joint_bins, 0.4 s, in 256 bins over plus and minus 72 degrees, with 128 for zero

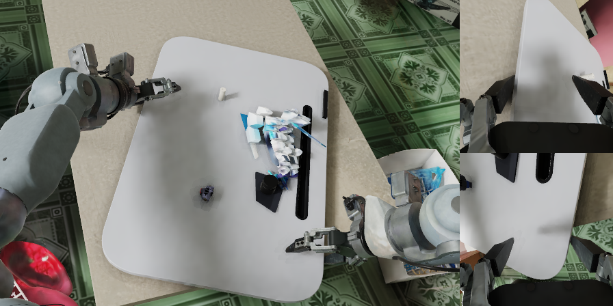R joints -23 23 -43 121 132 -20 39, 340 -114 36, 20 45 -87, -10 -87 -48, 84. L joints 13 -59 26 -51 -89 37 10, 722 123 37, 54 -61 -58, -17 -76 63, 84. Camera -2 208 873, 55 -20 -81, -12 -98 16

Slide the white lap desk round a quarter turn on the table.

126 142 125 134 126 143 142 209 113 114 147 156 132 127 151 209
